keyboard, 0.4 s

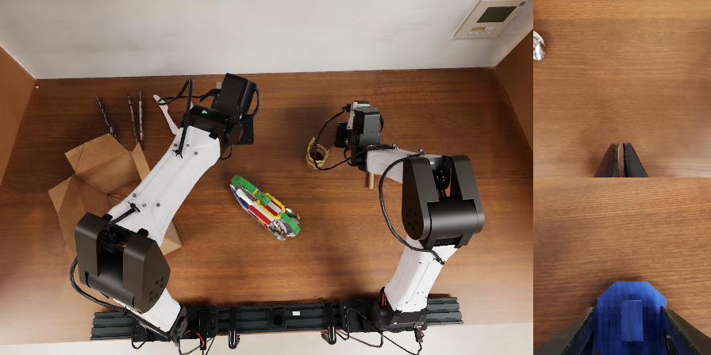R 250 768 465, 2 68 73, 100 1 -3, 39. L -80 621 371, -3 86 51, 100 1 4, 4. Camera 793, 0 93 36, 100 0 0

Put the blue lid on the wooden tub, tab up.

R> x6
